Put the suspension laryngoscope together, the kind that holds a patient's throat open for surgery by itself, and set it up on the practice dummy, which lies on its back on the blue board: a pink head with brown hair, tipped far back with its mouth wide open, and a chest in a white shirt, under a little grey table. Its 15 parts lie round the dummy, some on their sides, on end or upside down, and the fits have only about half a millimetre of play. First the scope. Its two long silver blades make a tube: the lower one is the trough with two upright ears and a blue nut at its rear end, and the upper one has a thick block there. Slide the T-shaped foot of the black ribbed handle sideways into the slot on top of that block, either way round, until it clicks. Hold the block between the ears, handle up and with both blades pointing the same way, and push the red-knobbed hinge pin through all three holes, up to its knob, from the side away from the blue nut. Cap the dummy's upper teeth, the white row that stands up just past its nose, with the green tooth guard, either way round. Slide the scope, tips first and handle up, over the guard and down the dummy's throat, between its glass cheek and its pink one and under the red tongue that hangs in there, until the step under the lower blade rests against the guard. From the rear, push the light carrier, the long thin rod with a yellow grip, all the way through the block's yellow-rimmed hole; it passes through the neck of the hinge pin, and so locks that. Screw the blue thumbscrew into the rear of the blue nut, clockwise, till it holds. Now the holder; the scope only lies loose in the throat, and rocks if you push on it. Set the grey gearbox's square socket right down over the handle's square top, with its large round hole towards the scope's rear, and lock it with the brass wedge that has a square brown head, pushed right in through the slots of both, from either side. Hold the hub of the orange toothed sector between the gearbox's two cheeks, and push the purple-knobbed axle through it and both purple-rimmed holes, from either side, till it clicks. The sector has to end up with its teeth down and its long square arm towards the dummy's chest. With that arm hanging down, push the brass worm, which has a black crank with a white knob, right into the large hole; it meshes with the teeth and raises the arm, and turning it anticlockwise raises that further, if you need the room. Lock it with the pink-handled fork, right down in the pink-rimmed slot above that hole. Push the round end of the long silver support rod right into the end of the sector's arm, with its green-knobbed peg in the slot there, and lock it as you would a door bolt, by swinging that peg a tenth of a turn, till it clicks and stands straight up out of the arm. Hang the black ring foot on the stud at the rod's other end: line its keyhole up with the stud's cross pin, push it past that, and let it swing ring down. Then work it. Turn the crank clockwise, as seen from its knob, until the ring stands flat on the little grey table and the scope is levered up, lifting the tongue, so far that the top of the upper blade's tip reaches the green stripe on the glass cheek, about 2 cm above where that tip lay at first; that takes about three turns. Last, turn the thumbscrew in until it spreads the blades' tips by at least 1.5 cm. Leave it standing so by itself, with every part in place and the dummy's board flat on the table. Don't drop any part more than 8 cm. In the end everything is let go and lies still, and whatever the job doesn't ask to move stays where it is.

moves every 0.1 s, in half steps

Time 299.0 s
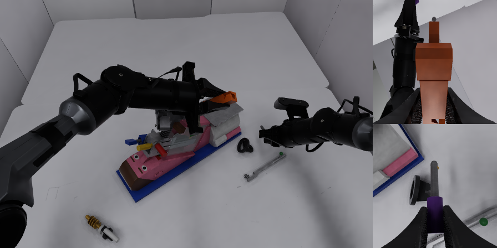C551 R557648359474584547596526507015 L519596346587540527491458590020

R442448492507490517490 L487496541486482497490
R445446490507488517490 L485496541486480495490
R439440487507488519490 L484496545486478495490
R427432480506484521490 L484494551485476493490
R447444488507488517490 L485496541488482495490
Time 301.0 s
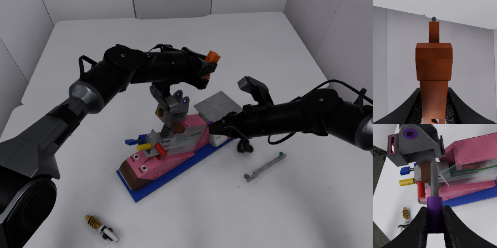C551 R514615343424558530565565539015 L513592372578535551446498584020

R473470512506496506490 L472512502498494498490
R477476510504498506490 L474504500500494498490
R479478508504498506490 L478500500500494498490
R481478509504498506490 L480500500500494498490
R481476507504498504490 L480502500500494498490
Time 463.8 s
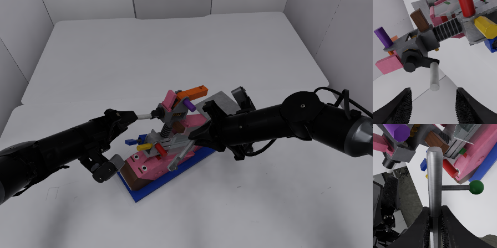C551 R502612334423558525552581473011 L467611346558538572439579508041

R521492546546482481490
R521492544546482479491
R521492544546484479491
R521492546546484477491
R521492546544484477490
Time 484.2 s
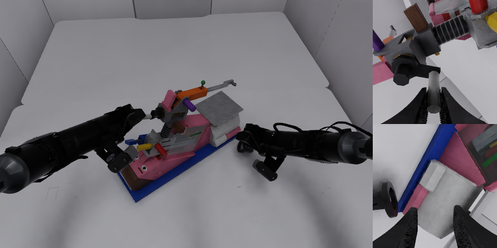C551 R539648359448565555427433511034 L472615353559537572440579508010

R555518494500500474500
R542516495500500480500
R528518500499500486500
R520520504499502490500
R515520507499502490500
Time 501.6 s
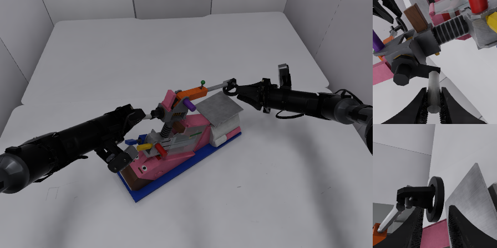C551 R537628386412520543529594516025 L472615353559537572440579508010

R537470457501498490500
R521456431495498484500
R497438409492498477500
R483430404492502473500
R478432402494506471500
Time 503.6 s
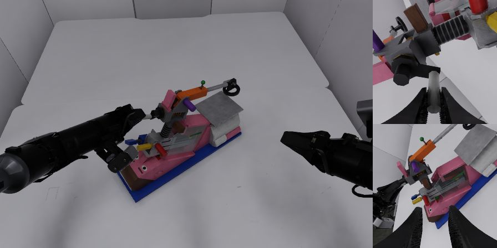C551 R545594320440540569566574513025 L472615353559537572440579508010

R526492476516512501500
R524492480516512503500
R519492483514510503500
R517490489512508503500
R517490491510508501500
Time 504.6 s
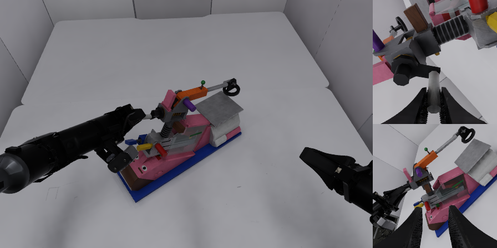C551 R550593311445529578565574518025 L472615353559537572440579508010

R506492506
R504494506
R502496504
R504496504
R504496504
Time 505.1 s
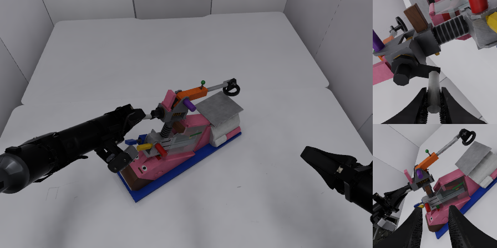C551 R550592311445528579565574518025 L472615353559537572440579508010

R502496504
hold
hold
L501490510500500500509
L501480518
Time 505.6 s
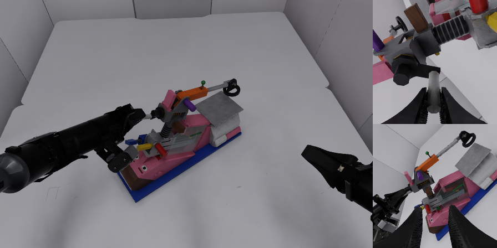C551 R551592312446528579565574518025 L472615354559537572440579508010

L504468522
L506462523
L515458515
L521456510
L526458500
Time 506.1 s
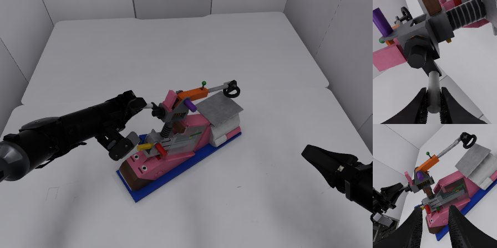C551 R551592312446528579565574518025 L473609357558538572440579507011

L531458492
L535464483
L538468477
L541474469
L539484465
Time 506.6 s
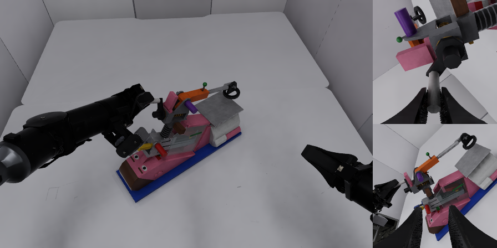C551 R551592312446528579565574518025 L479603355558537573440579508011

L533498460
L523510460
L515520463
L507526466
L500530472
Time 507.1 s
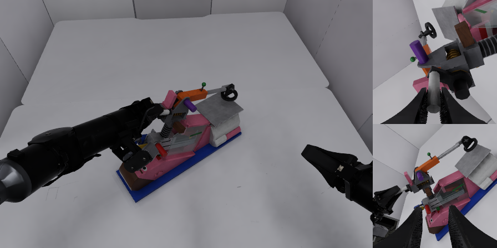C551 R551592312446528579565574518025 L484605347559537572440579509011

L496532476
L489534481
L485534485
L481534492
L476532500
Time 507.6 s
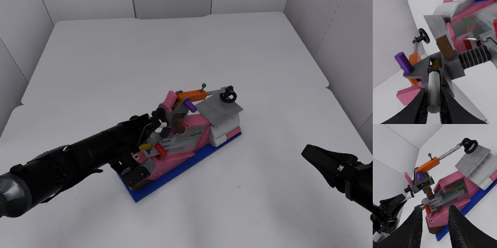C551 R551592312446528579565574518025 L482611344559537572440579509011

L473530508
L469530514
L468524522
L468520526
L472510530
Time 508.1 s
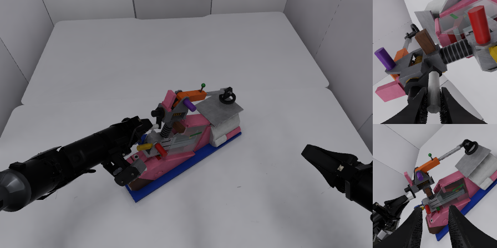C551 R551592312446528579565574518025 L476616347559537572440580509011

L473500534
L479490536
L483484537
L491476535
L496468532
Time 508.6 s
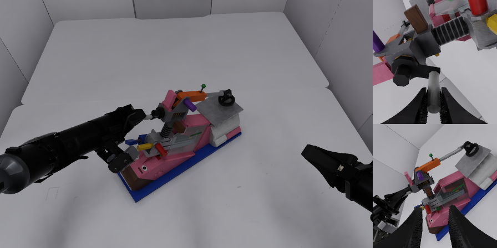C551 R551592312446528579565574518025 L472614354559537572440579508011

L504464526
L508460523
L515460515
L521458508
L526460498
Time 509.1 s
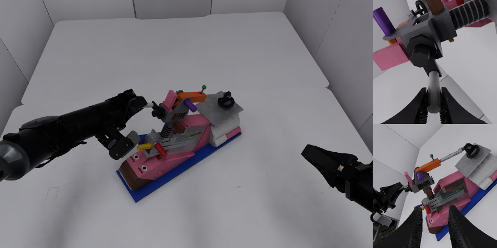C551 R551592312446528579565574518025 L474608357558538572440579507011

L531462490
L533468483
L538470475
L541476467
L539488463
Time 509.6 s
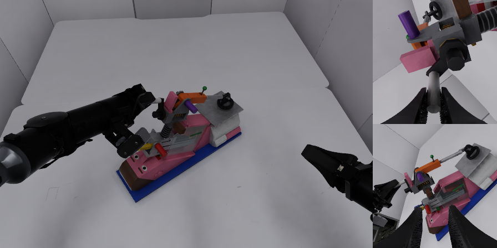C551 R551592312446528579565574518025 L480603354558537572440579508011

L529504460
L519514461
L511524465
L504528468
L500520480
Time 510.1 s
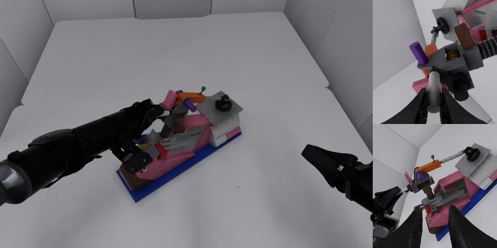C551 R551592312446528579565574518025 L484605347560537571440580509011

L495520486
L493520487
L493522487
L495514492
L494512494
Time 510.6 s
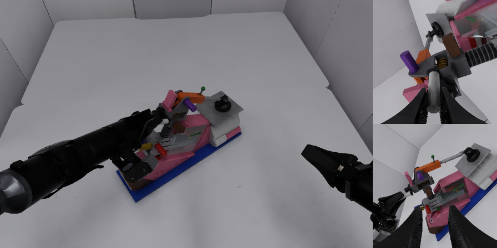C551 R551592312446528579565574518025 L483609344559537572439579508011

L492512495
L490512495
L490514495
L492512495
L494508498
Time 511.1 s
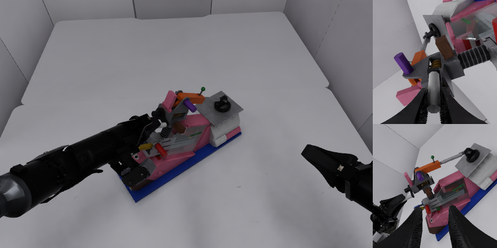C551 R551592312446528579565574518025 L482611344559537572439579509011

L496506500
L496504500
L496504500
L496504500
L498504500
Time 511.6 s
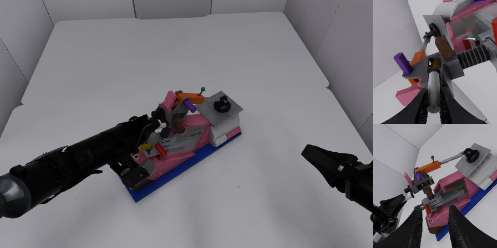C551 R551592312446528579565574518025 L482611343559537572440579509011

L498504500
hold
L496508498502498500500
L494512498504498502500
L494512498
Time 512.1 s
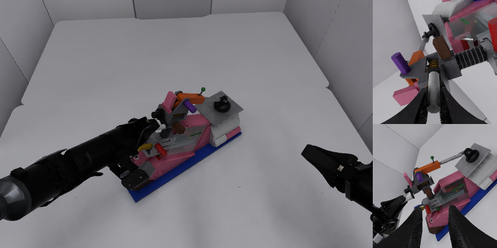C551 R551592312446528579565574518025 L481613343558536573440579509011

L492512501
L490512503
L490512503
L488512505
L487512507
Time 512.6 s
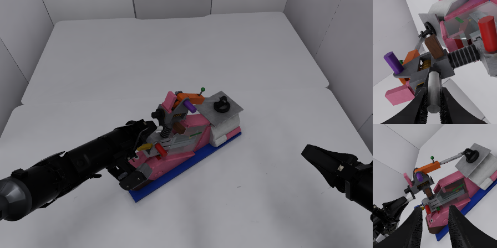C551 R551592312446528579565574518025 L479615344558536573440579509011

L490510505
L489508507
L489508507
L489506507
L489506509
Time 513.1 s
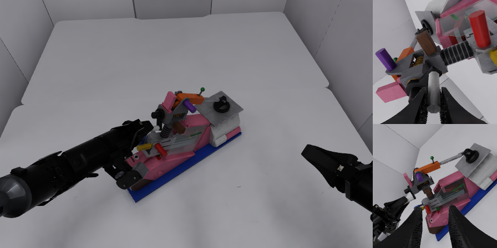C551 R551592312446528579565574518025 L477616345558535573440580509011

L489504513
L489504513
L489502515
L489502515
L489500515
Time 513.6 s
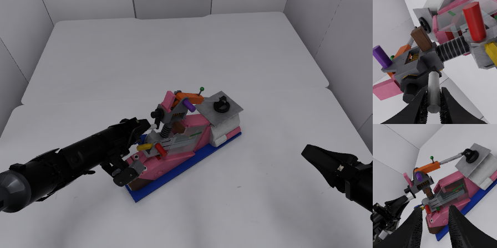C551 R551592312446528579565574518025 L475617347559535573440580510011

L489498517
L488496519
L491496517
L491494517
L492492519
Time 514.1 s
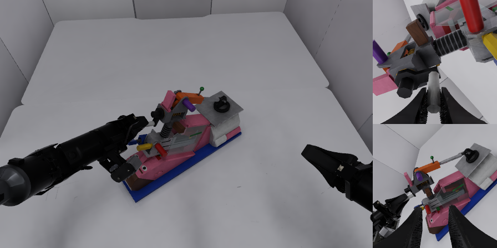C551 R551592312446528579565574518025 L474617349559536573440579509011

L492490519
L492488519502498502500
L492486519
L493484517
L495482518504498500500
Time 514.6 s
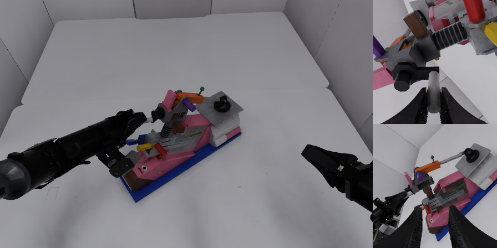C551 R551592312446528579565574518025 L473616351558536573440579509011

L494480520
L497478518
L499476518
L499474516
L499474516
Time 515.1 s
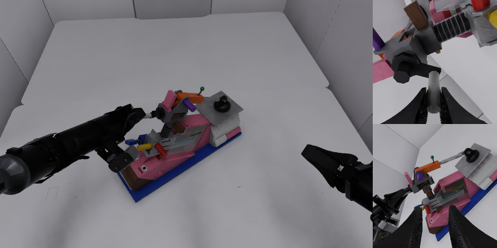C551 R551592312446528579565574518025 L472614354558536573439579509011

L501470514504500498500
L503468514
L503470512
L505470510
L507470509
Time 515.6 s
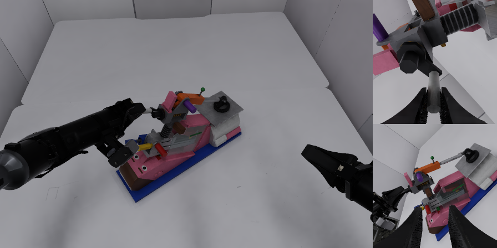C551 R551592312446528579565574518025 L472612355558535573440580509011

L508470507504500498500
L510468503
L512466501
L514464501506500498500
L516462497506500498500
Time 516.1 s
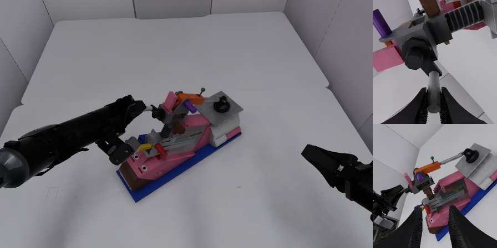C551 R551592312446528579565574518025 L473610356558535574440580508011

L516462495506502498500
L516462495506502496500
L519462493506502496500
L521462490508502499500
L521462490508502499500
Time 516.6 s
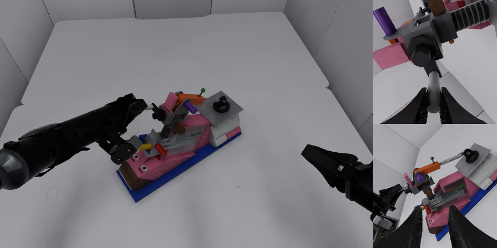C551 R551592312446528579565574518025 L474609355556535575440580507011

L523462486508504497500
L525462482508506497500
L526462480508506497500
L528464476508506497500
L500500500500500500500
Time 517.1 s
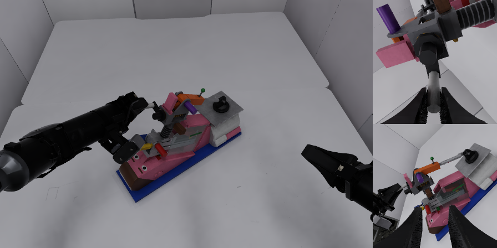C551 R551592312446528579565574518025 L474607355555535576440580506011

L500500500
L502496498
L504494496
L504494496
L508490495508504503500
L511486491513506507500
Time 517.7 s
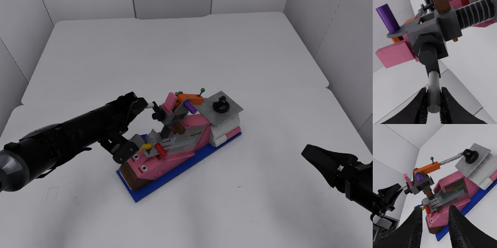C551 R551592312446528579565574518025 L474608355555534576440580507011

L513484491513506507500
L515480489510506505500
L519476487506504500500
L519476485506504500500
L521472484506504498500
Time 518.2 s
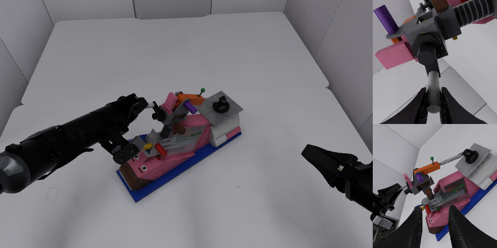C551 R551592312446528579565574518025 L474607355554534577438578509011

L526470480506506498500
L526470478506506498500
L528470476506508498500
L530470472506508498500
L530470472506508498500
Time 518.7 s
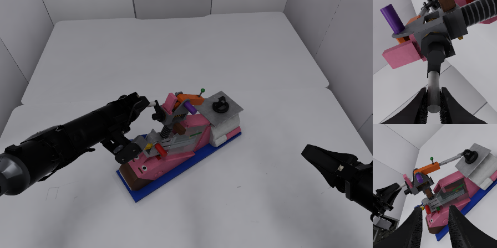C551 R551592312446528579565574518025 L476605354554532578438578510011

L500500500500500500500
L500500500500500500500
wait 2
L498504500
L500500496
L505498492500502500500
L507496490
L509496487
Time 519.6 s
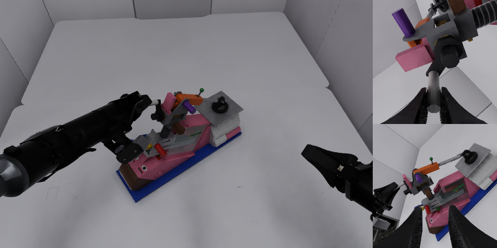C551 R551592312446528579565574518025 L477603353555531577439579512011

L511494483
L514494481
L512496481
L510500481500500500500
L507502483
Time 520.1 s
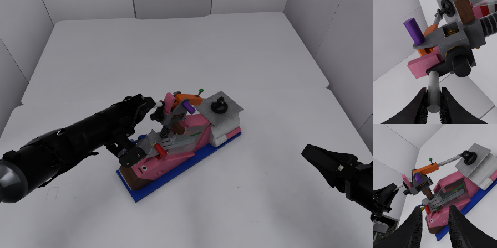C551 R551592312446528579565574518025 L479602351557530577441579513011

L505504484
L505504484
L505504486
L503504486502498502500
L499504486
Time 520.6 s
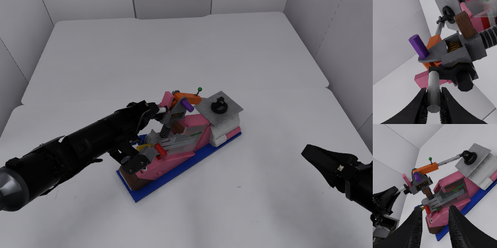C551 R551592312446528579565574518025 L481604348558530576441579514011

L499502488
L499502488
L499502488502498500500
L499502488
L497502488
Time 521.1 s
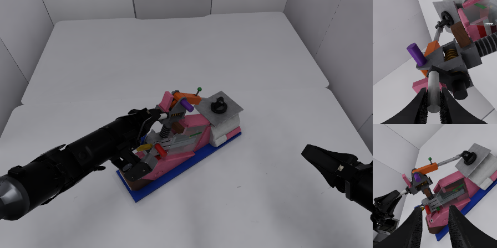C551 R551592312446528579565574518025 L482606345557530576441580513011

L497502488
L497500488
L497500490504498498500
L499500490
L499498490
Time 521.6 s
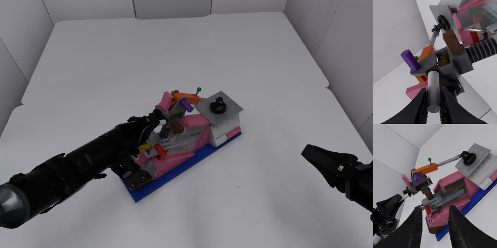C551 R551592312446528579565574518025 L481609343557530577441580512011

L499498490
L499498490
L499498492
L497498492506502498500
L497500492506502496500
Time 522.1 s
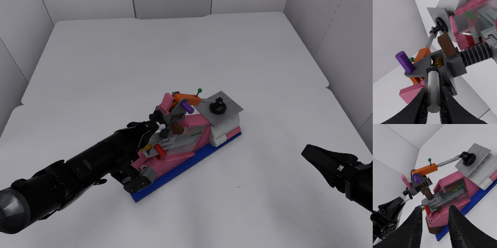C551 R551592312446528579565574518025 L481611341557529577441580513011

L497500492
L494502494
L494506498
L494508498
L494510498
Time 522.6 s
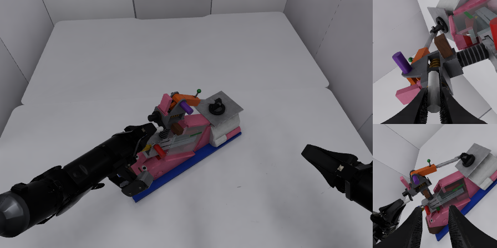C551 R551592312446528579565574518025 L480612340557527577442580514011

L492510497
L492510497
L492512499
L490514501502500500500
L490514501
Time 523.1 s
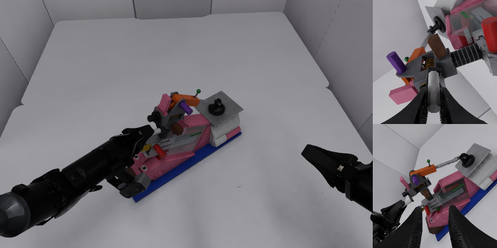C551 R551592312446528579565574518025 L478614341558526578443581515011

L490512501
L488512503
L488512503
L488512505500502500500
L488512505
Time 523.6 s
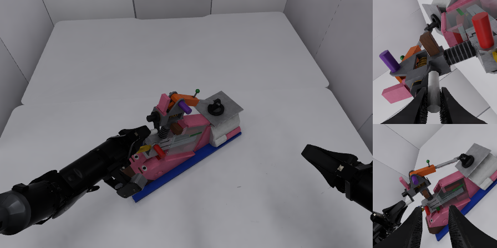C551 R551592312446528579565574518025 L476616342557525578444581516011

L488510505
L490508505
L487508507
L487508509500500500500
L487506511
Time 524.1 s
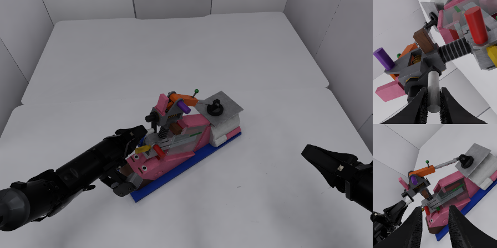C551 R551592312446528579565574518025 L474617343558524578445582516011

L487504513
L487504513
L487502515
L487500515
L487498515500500500500
